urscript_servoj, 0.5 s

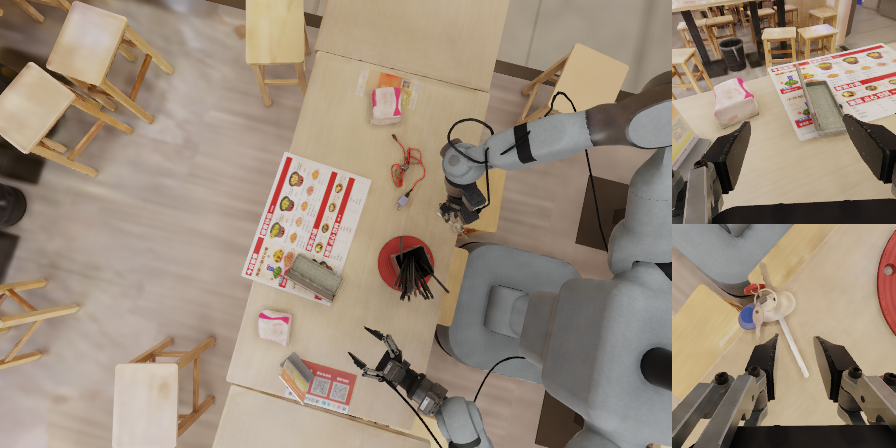R joints -101 -52 38 105 41 30 -50, 336 -244 54, -23 27 -93, 74 68 2, 31. L joints 37 -25 7 -131 -81 26 -37, 533 159 168, 86 -28 -42, -31 -95 0, 73. Camera 649 -46 1142, 2 -8 -100, -97 -26 0
servoj([-1.7684, -0.9140, 0.6603, 1.8255, 0.7124, 0.5216, -0.8668]) # right
rq_move(176) # right
servoj([0.6372, -0.4307, 0.1176, -2.2920, -1.4113, 0.4529, -0.6539]) # left
rq_move(68) # left

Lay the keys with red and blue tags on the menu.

servoj([-1.7888, -0.9238, 0.6738, 1.8245, 0.6908, 0.5043, -0.8639]) # right
rq_move(178) # right
rq_move(71) # left
